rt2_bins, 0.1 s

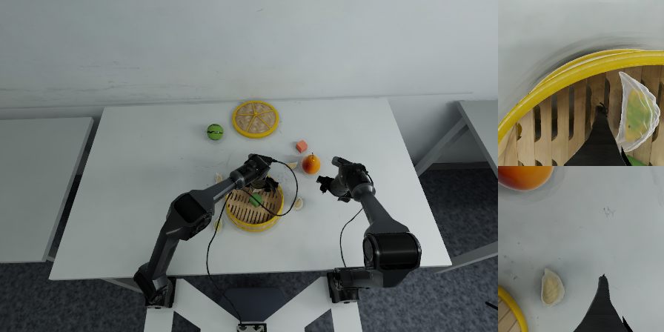R 285 -297 103, 19 -1 -98, -48 -87 -8, 54. L 352 -40 44, 18 -5 -98, -29 -96 0, 53. Camera -130 -6 996, 52 0 -86, -2 -100 -2

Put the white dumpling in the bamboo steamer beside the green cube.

0 128 128 128 128 128 128 117 130 132 138 127 129 131 118
